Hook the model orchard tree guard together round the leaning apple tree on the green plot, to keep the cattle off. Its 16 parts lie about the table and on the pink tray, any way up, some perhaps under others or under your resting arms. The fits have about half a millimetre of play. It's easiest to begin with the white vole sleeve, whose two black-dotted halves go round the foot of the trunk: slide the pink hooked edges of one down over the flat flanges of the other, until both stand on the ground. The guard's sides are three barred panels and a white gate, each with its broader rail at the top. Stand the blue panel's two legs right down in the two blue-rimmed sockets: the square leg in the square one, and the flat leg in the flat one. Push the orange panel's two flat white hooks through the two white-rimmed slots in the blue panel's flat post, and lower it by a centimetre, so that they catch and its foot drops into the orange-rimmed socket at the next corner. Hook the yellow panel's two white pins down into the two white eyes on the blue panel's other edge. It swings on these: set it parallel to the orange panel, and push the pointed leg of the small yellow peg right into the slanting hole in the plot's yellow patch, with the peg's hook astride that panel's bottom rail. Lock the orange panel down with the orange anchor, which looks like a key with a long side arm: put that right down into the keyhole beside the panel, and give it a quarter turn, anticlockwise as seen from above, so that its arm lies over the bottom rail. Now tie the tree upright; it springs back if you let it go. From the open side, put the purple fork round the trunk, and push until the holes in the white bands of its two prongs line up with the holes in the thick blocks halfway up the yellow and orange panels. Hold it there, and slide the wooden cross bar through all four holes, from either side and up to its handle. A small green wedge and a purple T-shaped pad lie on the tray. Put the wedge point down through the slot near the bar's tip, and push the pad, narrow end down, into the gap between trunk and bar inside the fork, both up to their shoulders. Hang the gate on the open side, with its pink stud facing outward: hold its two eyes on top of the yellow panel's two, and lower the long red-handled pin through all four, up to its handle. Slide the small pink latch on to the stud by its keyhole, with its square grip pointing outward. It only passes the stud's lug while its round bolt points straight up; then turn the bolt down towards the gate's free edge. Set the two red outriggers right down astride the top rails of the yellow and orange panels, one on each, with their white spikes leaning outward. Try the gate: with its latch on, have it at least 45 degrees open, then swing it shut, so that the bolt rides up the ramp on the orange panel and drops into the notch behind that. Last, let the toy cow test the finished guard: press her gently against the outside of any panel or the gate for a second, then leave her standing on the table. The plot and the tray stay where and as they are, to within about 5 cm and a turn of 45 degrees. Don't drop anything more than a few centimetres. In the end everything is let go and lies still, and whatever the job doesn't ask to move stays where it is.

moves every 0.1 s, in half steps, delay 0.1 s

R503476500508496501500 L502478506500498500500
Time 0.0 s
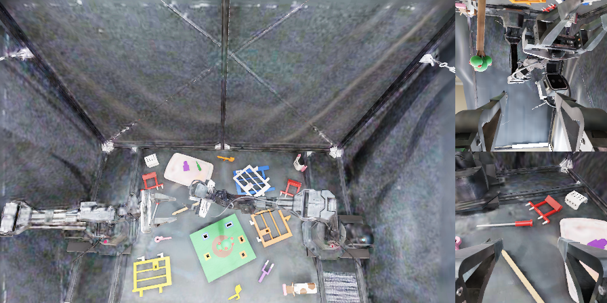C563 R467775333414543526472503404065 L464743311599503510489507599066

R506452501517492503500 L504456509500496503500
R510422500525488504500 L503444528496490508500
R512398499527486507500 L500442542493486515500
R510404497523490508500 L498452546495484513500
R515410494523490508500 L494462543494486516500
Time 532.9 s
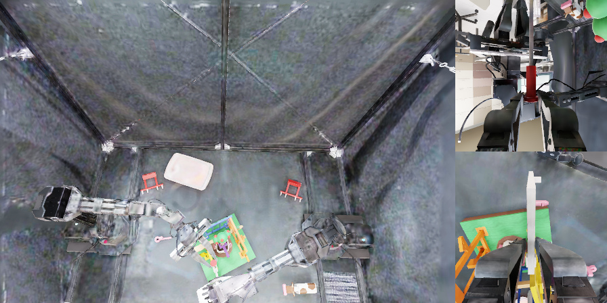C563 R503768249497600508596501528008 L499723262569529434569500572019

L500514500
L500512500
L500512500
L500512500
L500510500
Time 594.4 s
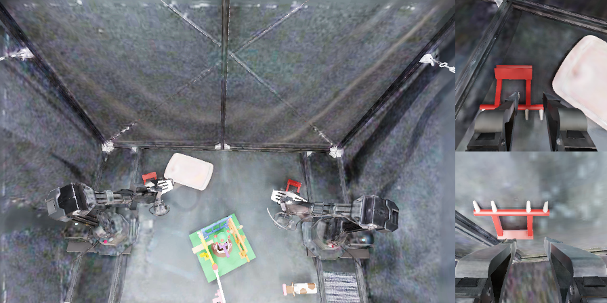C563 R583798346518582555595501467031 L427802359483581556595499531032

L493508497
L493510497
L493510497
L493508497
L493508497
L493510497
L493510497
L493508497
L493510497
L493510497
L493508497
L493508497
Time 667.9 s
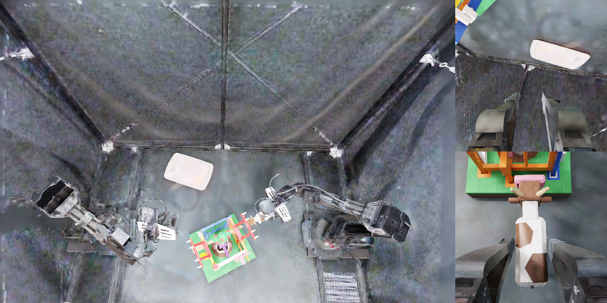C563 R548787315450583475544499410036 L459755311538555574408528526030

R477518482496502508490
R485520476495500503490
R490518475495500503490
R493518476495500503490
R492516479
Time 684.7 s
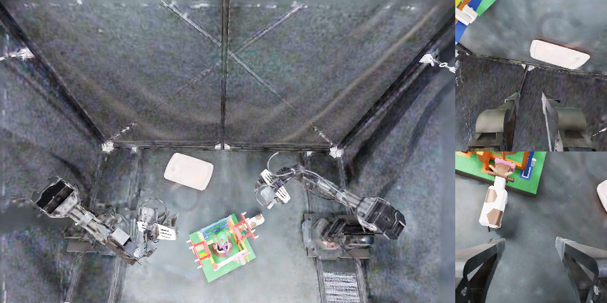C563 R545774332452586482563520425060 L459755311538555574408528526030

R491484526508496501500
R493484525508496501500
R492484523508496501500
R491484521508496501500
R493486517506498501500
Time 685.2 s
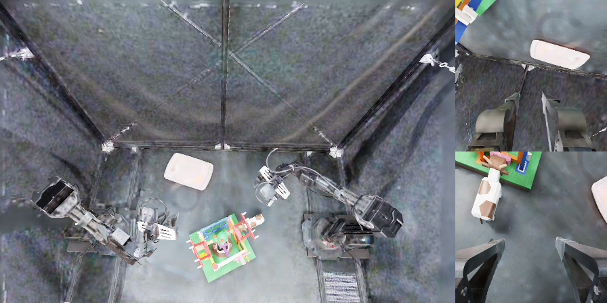C563 R545772336453587484566523429060 L459755311538555574408528526030

R494488512
R494490509
R493490507
R493488507
R493488507
R493488507
R495490506
R495490506
R496492505
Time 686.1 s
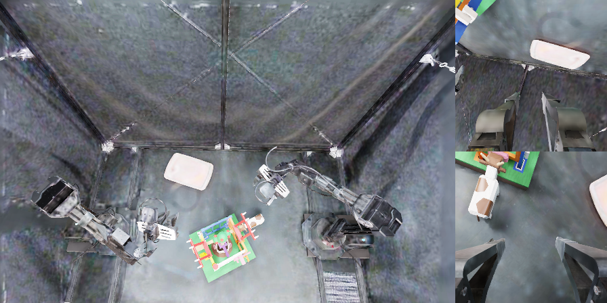C563 R545772336453587484567523429060 L459755311538555574408528526030

R496492505
R496492505
R496492505
R496492505
R496494505
R497496502
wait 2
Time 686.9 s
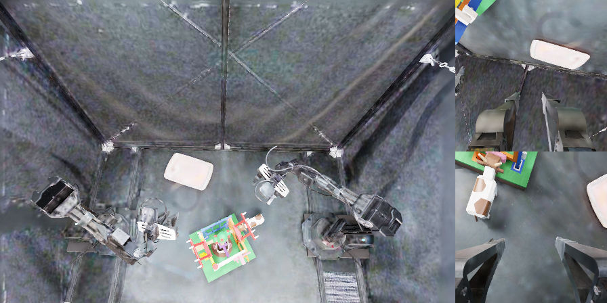C563 R544771337452587485566524429060 L459755311538555574408528526030

hold
hold
hold
hold
hold
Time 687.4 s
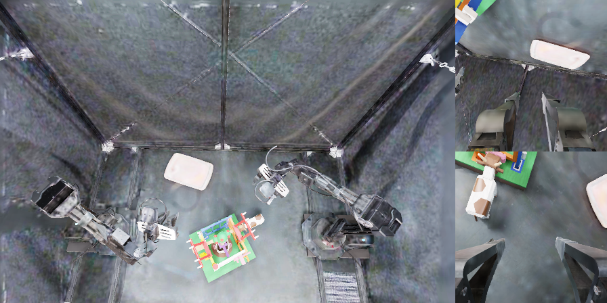C563 R544771337452587485566524429060 L459755311538555574408528526030

hold
hold
hold
hold
hold
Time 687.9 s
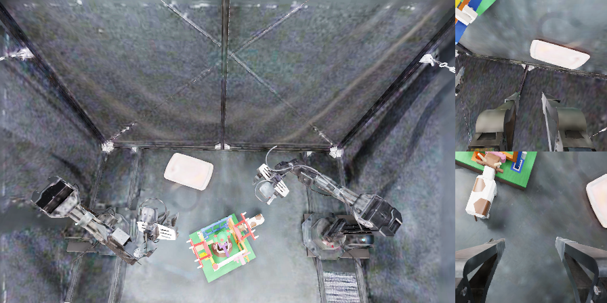C563 R544771337452587485566524429060 L459755311538555574408528526030

done
